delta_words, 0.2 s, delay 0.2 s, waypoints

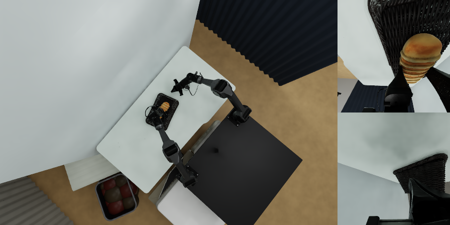R 28 1335 347, -63 72 -28, 38 -3 -92, 0. L -57 1284 179, 18 94 29, -82 -1 57, 54. Camera 1414, 0 99 13, 100 0 0

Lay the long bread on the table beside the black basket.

R right 0 tipaway 0 L right 13 up 14 near 2 tipright 1 close 41
